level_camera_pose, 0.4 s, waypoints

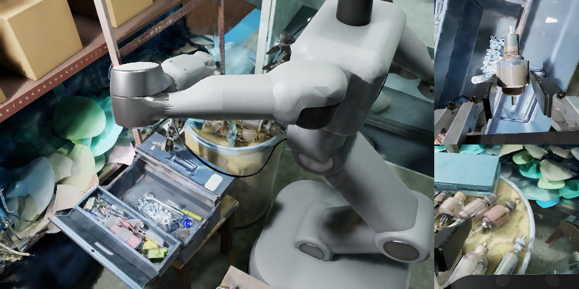R 190 792 1133, -79 58 19, 23 -2 97, 100. L -156 855 745, -34 92 -18, 21 26 94, 38. Camera 1109, 0 75 66, 100 0 0
R548698533421558519523498597100 L461714436466592482521526594038

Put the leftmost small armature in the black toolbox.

L434722418460586469514539591000
